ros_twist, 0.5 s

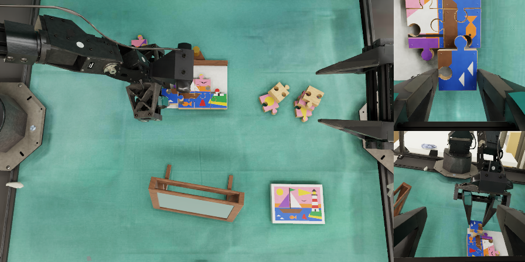R -3 -177 269, -2 100 -5, 99 3 16, 65. L 72 80 41, 0 -37 -93, -100 1 0, 35. Camera -133 8 664, 19 1 -98, 1 -100 0

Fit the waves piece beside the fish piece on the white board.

right_twist: {linear: {x: 0.000, y: 0.000, z: 0.000}, angular: {x: 0.00, y: 0.00, z: 0.00}}
right_gripper: {position: 0.065}
left_twist: {linear: {x: -0.006, y: 0.002, z: -0.005}, angular: {x: 0.00, y: 0.00, z: 0.00}}
left_gripper: {position: 0.023}
